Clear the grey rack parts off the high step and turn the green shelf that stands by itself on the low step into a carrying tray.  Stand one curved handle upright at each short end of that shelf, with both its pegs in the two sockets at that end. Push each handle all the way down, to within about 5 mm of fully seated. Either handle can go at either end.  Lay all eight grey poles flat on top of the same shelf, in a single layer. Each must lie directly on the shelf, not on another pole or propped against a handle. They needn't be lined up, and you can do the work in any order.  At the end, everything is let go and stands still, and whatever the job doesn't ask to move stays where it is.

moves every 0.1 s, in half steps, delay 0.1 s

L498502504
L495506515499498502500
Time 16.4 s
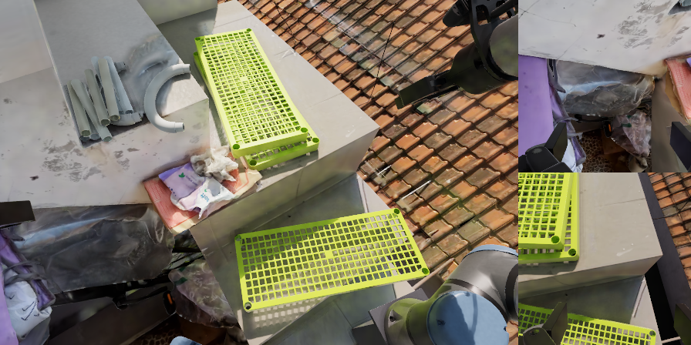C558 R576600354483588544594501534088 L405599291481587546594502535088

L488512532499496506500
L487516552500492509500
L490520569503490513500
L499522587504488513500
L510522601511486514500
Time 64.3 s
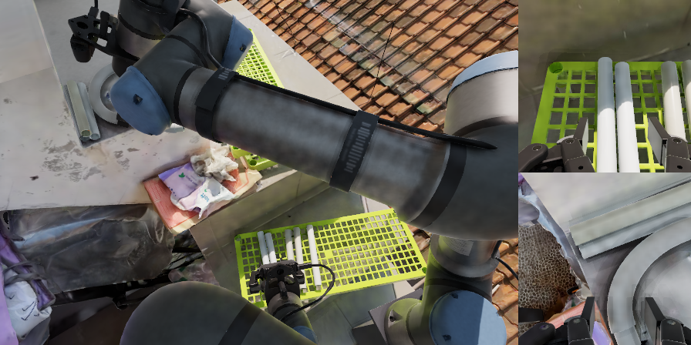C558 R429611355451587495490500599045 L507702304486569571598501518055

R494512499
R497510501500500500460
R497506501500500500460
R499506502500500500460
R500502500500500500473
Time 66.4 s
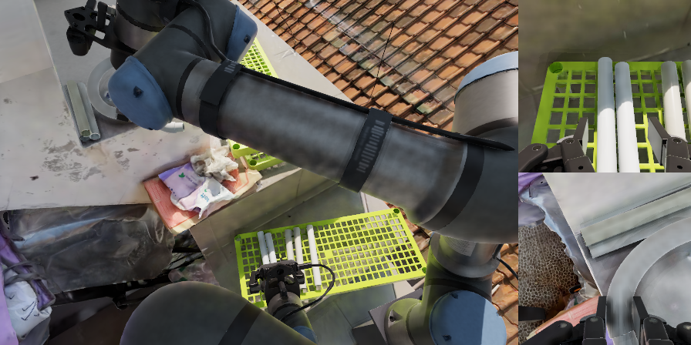C558 R431607354451587495490500599024 L507702304486569571598501518055

R500492500
R500494500
R500496500
R500496500
R500496500
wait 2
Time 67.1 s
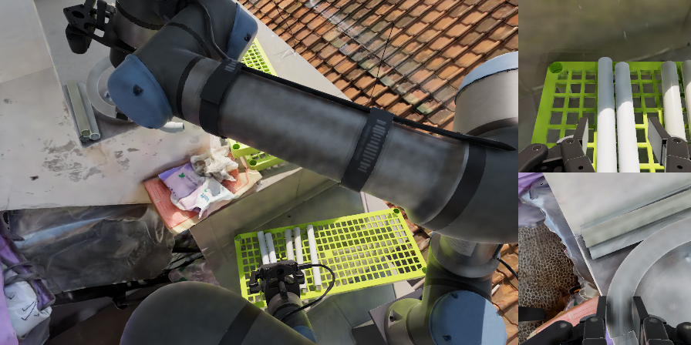C558 R431606354450587495490500599024 L507702304486569571598501518055

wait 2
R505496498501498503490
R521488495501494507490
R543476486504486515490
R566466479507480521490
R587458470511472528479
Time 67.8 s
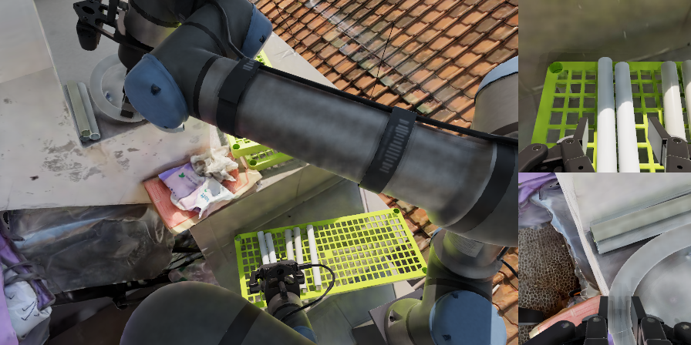C558 R437602351444583493483497598013 L507702304486569571598501518055

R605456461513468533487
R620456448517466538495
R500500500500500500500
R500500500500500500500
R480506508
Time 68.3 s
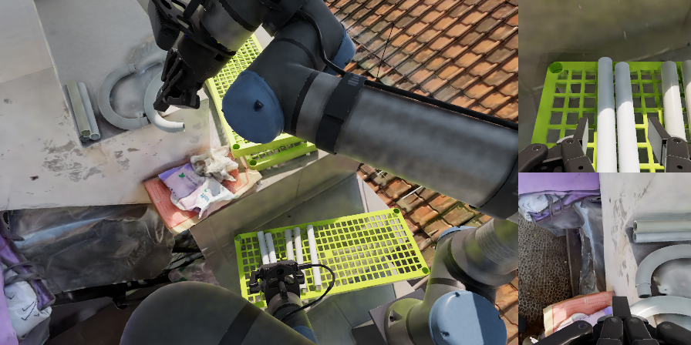C558 R447596348435576490472489595000 L507702304486569571598501518055

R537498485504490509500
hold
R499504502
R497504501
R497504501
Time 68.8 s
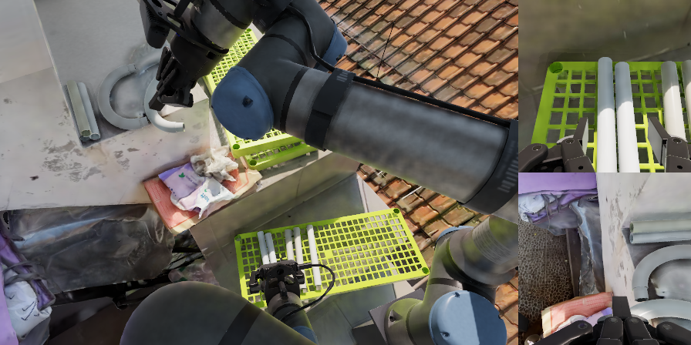C558 R452595346433573489469486594000 L507702304486569571598501518055

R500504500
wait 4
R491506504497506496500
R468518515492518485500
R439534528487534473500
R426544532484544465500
